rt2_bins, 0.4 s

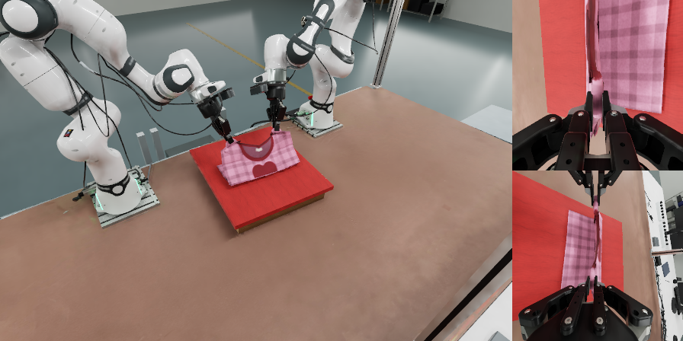R 133 -103 227, 51 23 -83, 86 -8 51, 12. L 159 99 222, 47 -31 -83, -85 11 -52, 12. Camera 962 -546 878, -63 43 -65, 56 83 0

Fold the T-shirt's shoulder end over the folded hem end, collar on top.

0 109 131 103 122 100 135 254 109 130 103 127 100 122 254
